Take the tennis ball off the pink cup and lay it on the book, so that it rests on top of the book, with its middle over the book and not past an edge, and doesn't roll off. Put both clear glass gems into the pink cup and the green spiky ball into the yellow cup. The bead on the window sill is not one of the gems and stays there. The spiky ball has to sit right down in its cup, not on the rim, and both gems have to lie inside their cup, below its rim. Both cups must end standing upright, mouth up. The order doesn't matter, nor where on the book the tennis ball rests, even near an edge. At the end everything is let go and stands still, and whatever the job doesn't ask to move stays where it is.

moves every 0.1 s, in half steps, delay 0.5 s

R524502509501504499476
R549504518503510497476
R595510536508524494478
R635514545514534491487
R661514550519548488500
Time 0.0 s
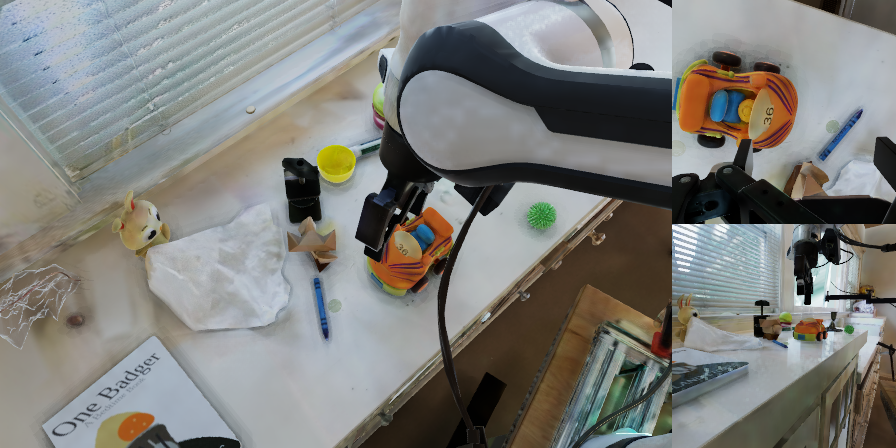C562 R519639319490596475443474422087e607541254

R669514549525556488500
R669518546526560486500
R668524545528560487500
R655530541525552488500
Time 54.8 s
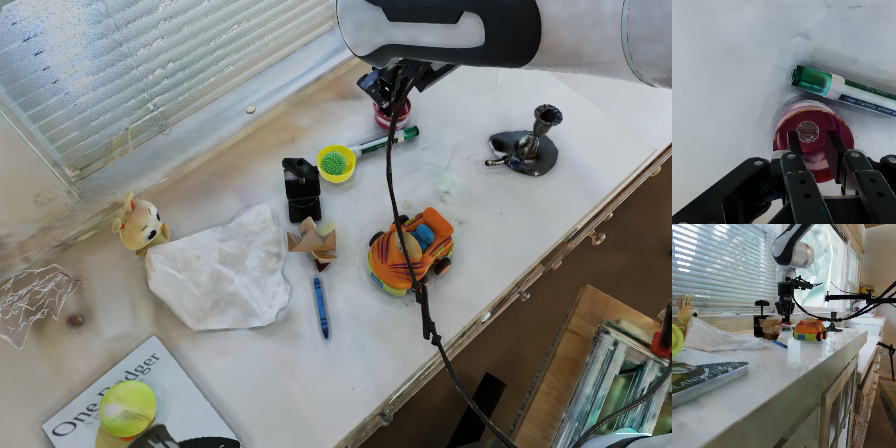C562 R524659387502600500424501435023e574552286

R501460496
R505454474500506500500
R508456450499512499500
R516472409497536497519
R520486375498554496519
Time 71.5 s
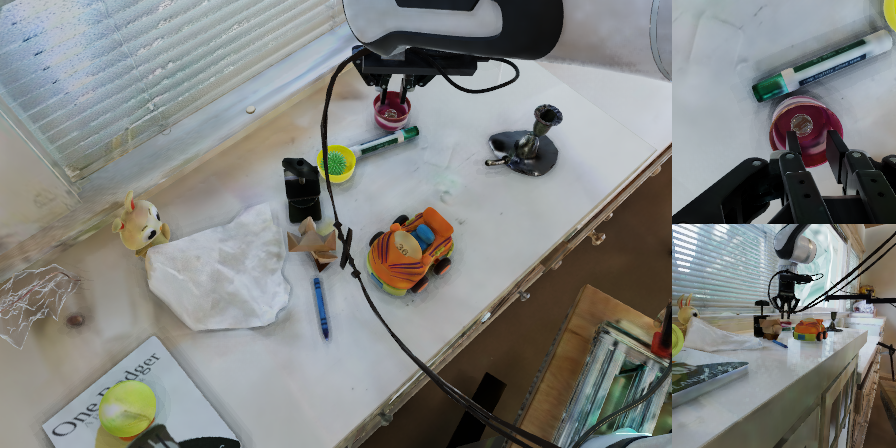C562 R523652387498600500400498499029e576550283

R513504509498504487520
R513504509498504487511
R513504509500504489500
R513504509500504489500
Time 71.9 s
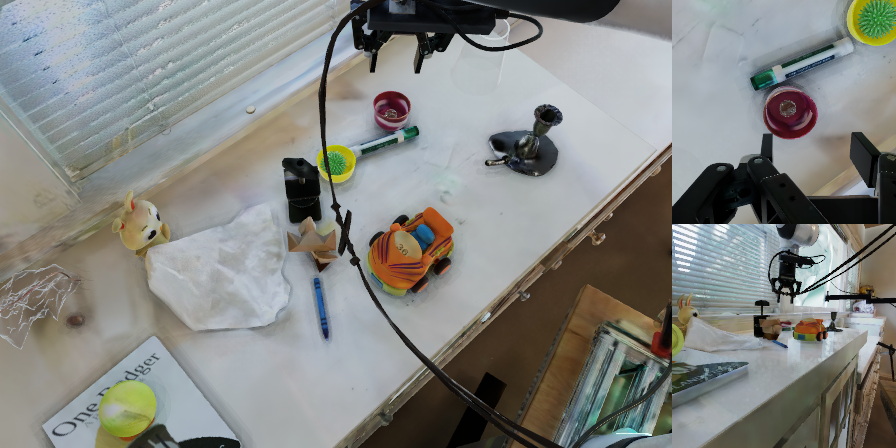C562 R522636385495600500400495498062e580547280

R512504511500504489500
R512504511500504489500
R512504511500504489500
R512504511500504489500
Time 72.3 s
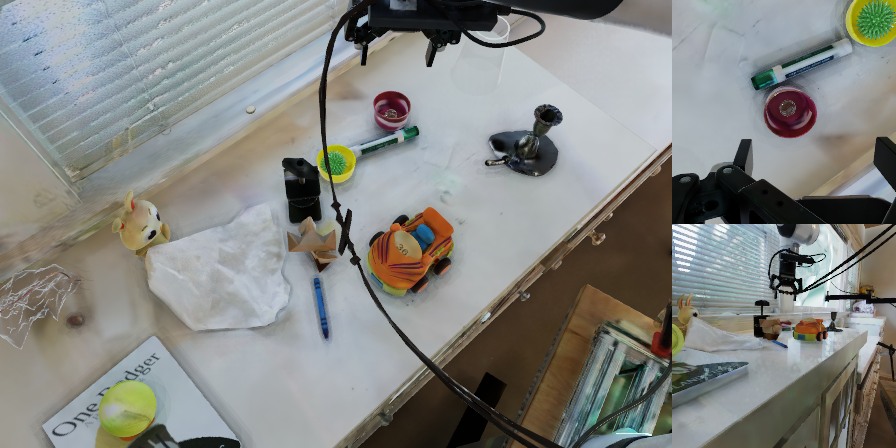C562 R522635385495600500400495497087e580547279

R512504511500504489500
R507502510498504490500
R503500508498502493500
R499500507
R499498504
R499498504
hold
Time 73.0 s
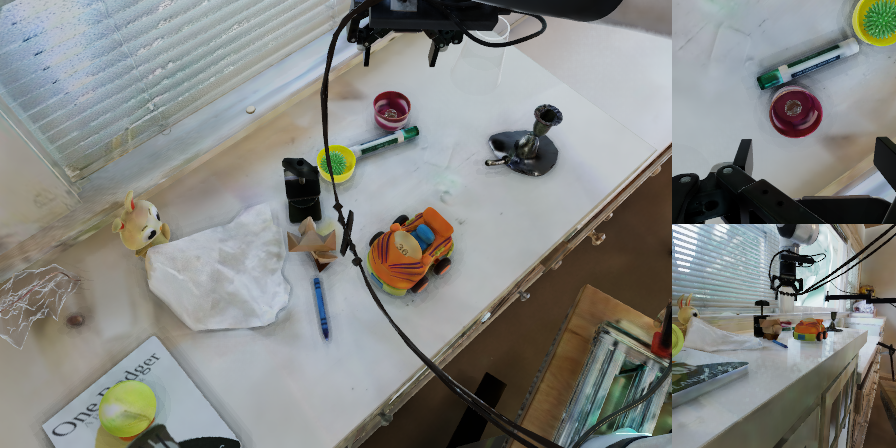C562 R524636385498600500400498498087e580547280

hold
hold
hold
hold
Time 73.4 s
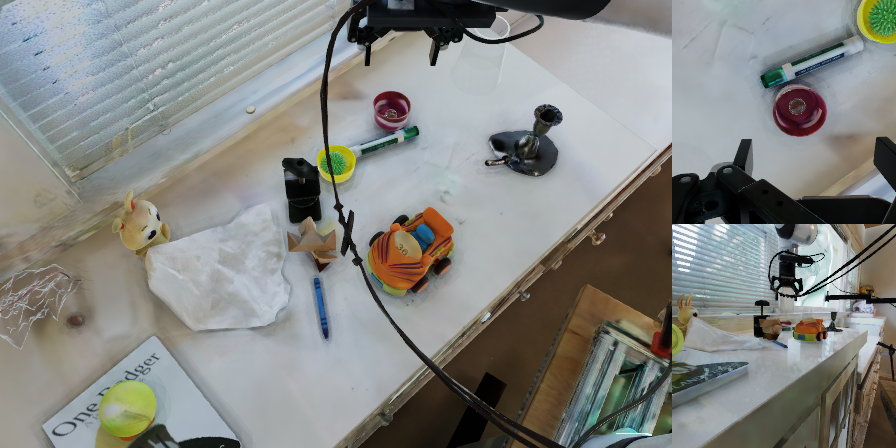C562 R524636386499600500400499498087e579548281

hold
hold
hold
hold
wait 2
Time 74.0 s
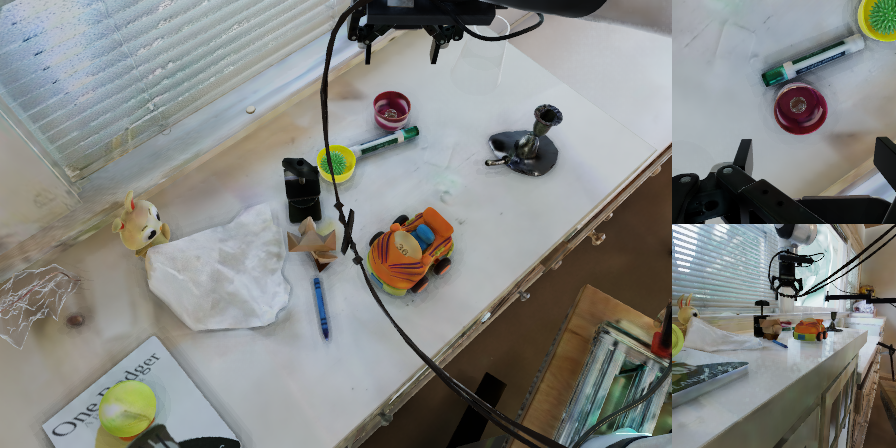C562 R524636387500600500400500498087e579548281

hold
hold
hold
hold
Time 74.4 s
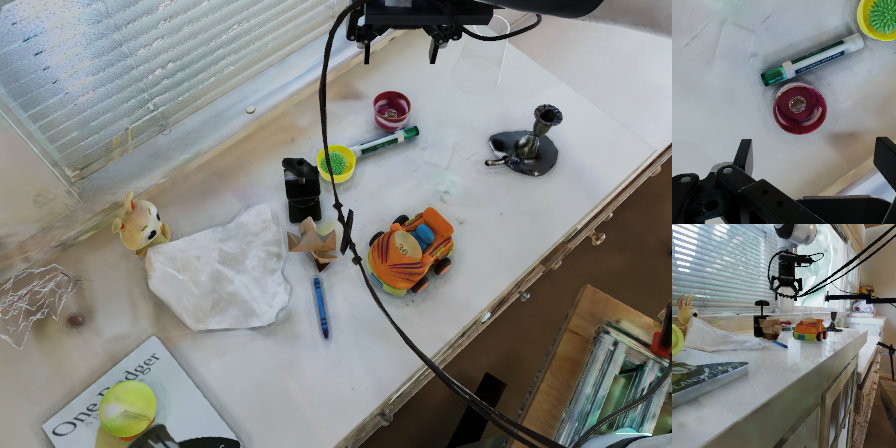C562 R524636387500600500400500499087e578548281

done
